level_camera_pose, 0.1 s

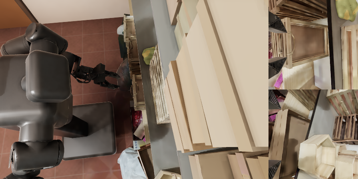R -33 894 -199, 72 57 39, 47 1 -88, 103. L -102 998 403, 78 62 0, 0 1 -100, 55. Camera 950, 0 94 33, 100 0 0
R492723200572557539547501412103 L474749351578562500500501400055

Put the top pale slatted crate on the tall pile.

L474752345578563500500500400055
